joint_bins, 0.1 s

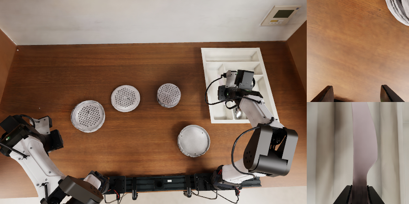R joints -12 98 60 -21 -5 -10, 404 -320 93, 50 -1 -87, -2 -100 0, 14. L joints 47 74 60 -68 4 27, 164 414 155, 12 3 -99, 36 -93 1, 41. Camera 35 45 931, 36 -3 -93, -3 -100 2

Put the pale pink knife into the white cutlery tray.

128 134 122 140 128 128 0 128 128 128 128 128 128 113
